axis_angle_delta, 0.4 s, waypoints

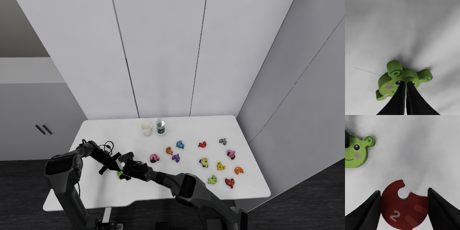R 270 169 61, 33 14 -93, 44 -90 2, 48. L 303 271 27, -18 -51 -84, 67 -69 27, 0. Camera -81 -15 880, 69 -4 -72, -5 -100 1

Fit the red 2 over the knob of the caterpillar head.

right position: -2.1 7.1 0.0; rotation: 0.35 -0.18 0.92 13.5; gripper: 3.8
left position: 0.0 0.0 -0.4; rotation: 0.91 -0.28 -0.31 0.5
